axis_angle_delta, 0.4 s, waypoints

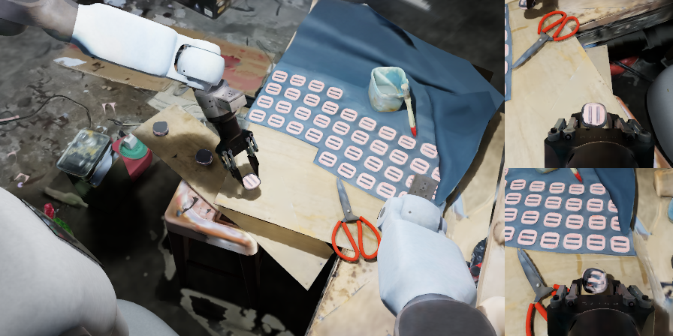R 635 -301 53, 49 12 -86, 24 -97 0, 44. L 506 23 54, -7 -50 -86, -99 14 -1, 42. Camera 74 -363 963, 42 37 -83, 66 -75 0

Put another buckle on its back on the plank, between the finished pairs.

right position: -0.1 0.1 -0.1; rotation: 0.20 0.98 -0.06 0.2; gripper: 2.7
left position: 1.4 15.0 -0.8; rotation: 0.00 0.03 1.00 15.9; gripper: 2.7
